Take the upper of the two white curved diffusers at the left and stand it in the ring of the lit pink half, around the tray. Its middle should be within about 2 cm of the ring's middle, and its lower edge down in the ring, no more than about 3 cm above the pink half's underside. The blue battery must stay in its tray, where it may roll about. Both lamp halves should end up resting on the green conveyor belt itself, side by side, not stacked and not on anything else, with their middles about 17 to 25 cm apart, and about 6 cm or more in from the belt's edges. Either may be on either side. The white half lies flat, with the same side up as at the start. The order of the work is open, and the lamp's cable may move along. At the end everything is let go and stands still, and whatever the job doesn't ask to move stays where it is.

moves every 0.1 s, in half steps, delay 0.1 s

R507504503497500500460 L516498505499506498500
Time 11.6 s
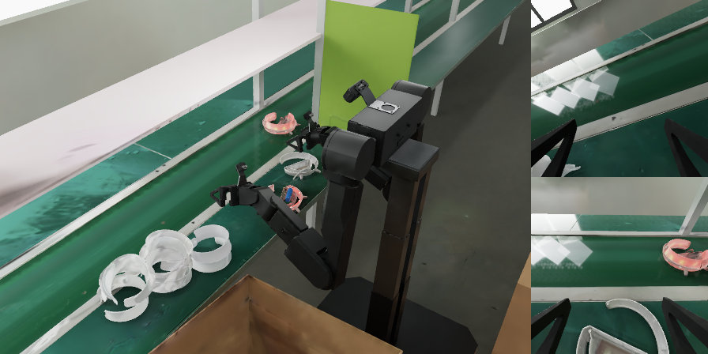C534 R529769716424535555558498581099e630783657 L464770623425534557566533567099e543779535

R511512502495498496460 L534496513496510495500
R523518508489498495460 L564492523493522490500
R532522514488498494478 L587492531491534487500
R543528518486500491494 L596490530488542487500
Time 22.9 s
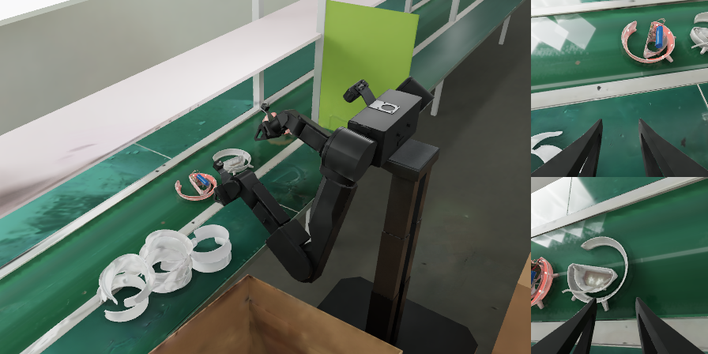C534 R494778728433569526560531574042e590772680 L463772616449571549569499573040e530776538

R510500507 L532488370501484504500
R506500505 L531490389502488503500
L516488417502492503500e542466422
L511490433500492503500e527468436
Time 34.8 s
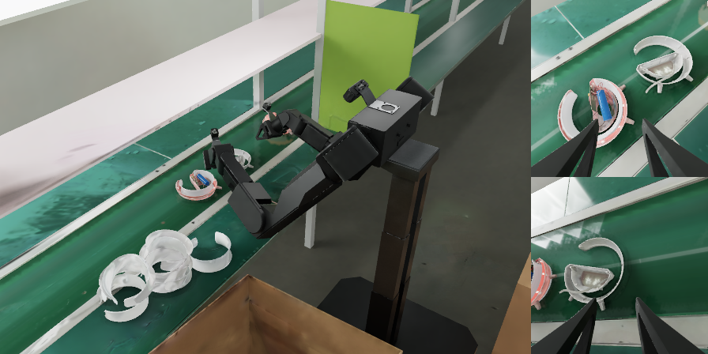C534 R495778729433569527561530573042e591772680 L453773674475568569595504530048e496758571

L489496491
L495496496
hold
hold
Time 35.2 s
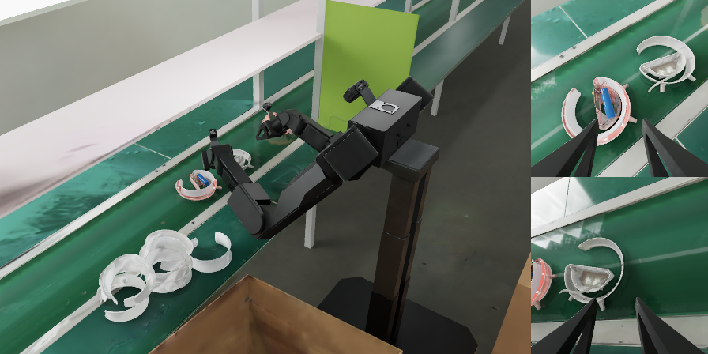C534 R495778729433569527561530573042e591772680 L452772672475568569595504531048e495758570

hold
hold
hold
hold
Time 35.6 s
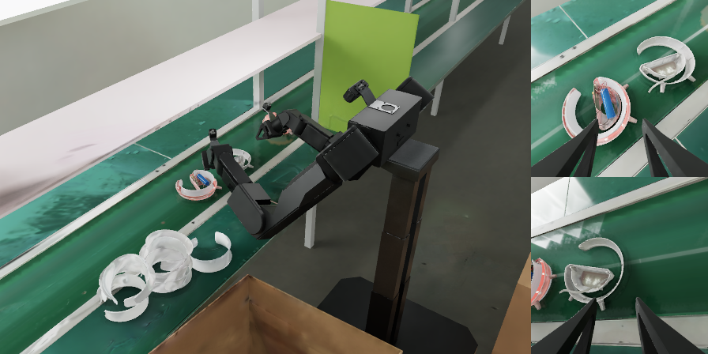C534 R495778729433569527561530573042e591772680 L452772672475568569595504532048e495758570

hold
hold
hold
hold
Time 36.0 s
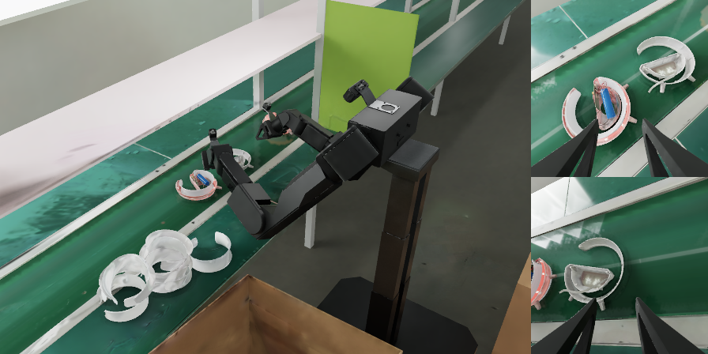C534 R495778729433569527561530573042e591772680 L452772672475568569595504532048e495758570

hold
hold
hold
hold
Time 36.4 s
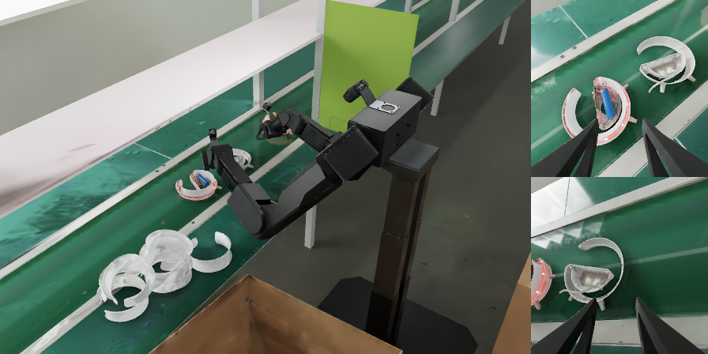C534 R495778729433569527561530573042e591772680 L452772672475568569595504532048e495758570

done
